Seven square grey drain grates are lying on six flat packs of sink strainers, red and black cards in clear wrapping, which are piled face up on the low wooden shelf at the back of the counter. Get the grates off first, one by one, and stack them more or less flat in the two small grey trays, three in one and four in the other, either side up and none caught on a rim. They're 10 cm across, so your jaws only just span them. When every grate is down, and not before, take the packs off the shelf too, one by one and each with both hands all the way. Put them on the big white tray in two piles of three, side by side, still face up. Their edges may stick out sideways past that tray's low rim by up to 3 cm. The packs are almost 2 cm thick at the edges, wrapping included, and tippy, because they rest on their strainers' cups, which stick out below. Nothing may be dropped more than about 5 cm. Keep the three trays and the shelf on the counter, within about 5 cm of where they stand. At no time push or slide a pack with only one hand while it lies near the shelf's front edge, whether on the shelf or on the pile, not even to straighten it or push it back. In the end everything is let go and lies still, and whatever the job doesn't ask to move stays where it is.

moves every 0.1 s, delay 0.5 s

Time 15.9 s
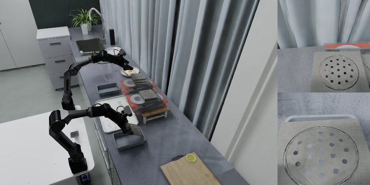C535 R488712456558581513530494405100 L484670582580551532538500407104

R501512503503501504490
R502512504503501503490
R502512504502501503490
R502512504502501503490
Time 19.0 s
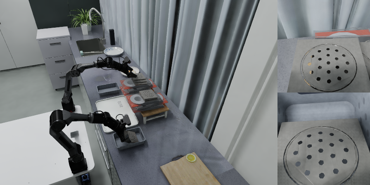C535 R484727454554583513527498404100 L491686579578555530536500407104

L501502499
hold
hold
hold
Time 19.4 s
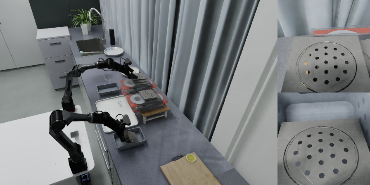C535 R484727454554583513528497404100 L492688579577556529536499407104

hold
L499498500
L499498500
L499498500
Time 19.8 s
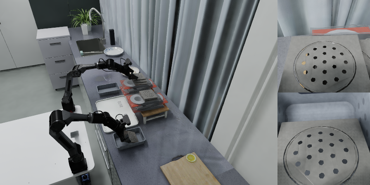C535 R484727454554583513528497404100 L493689579578556529536499407104

L499498500
L499497500
L499497500
L499497500
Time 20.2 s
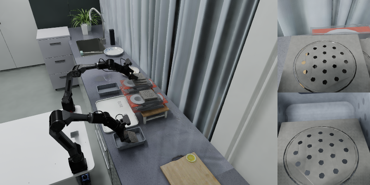C535 R484727454554583513528497404100 L493690579577556529536499407104

L499497500
hold
hold
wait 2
R500500500500500500514 L500502500
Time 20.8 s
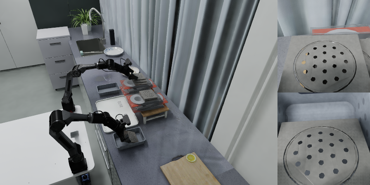C535 R484727454554583513528497404100 L493689579578556529536499407104

R500500500500500500506 L500503501
L500507500
L500511501
R499495499 L500511501
R500490499 L500508500
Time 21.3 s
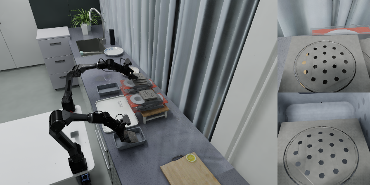C535 R484727454554583513528497404100 L493689579578556529536499407104

R500488500 L501505501
R499487500 L500503501
R499489500 L500502500
R499490500
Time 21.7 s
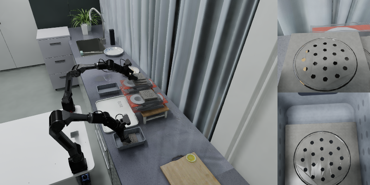C535 R484726454555583513528497404104 L492691579578556529536499407104

R499490500
R498490500
R498492500
R499495501
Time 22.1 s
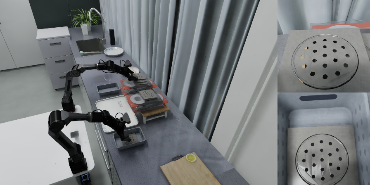C535 R484723454555582513527497404104 L492692579578556529536499407104

R499498501
R499498501
hold
hold
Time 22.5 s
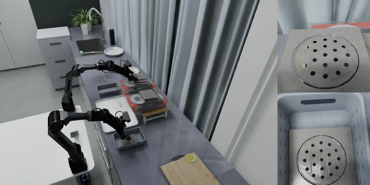C535 R484720454555582513527497404104 L492693579578556529536499407104

hold
hold
hold
hold
